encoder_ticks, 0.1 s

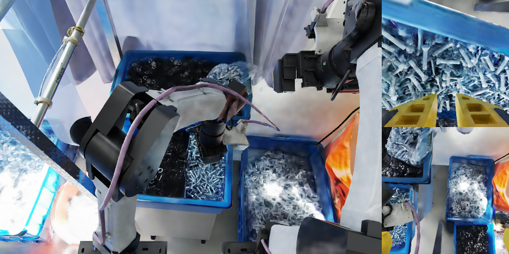R joints -13 76 98 -83 -5 -12, 272 -219 324, 48 -2 -88, 0 -100 2, 94. L joints -39 109 73 -57 0 38, 258 -38 51, -1 2 -100, -97 -23 1, 16. Camera -87 9 710, 55 0 -83, 0 -100 0
1901,2916,3165,1099,1990,1910,94,1600,3283,2884,1405,2043,2476,16

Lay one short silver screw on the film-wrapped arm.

1901,2916,3165,1099,1990,1910,94,1592,3284,2889,1414,2045,2465,15
